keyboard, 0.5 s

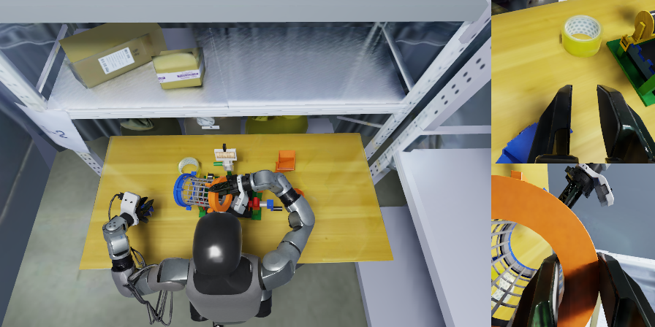R -88 829 331, -94 33 -10, -33 -94 -1, 25. L -329 942 337, 37 51 78, 91 -5 -40, 19. Camera 1116, 2 89 46, 100 -2 0

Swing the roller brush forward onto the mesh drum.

R> a2 f7 s3 i16 q10 j9 x25 L> a1 r1
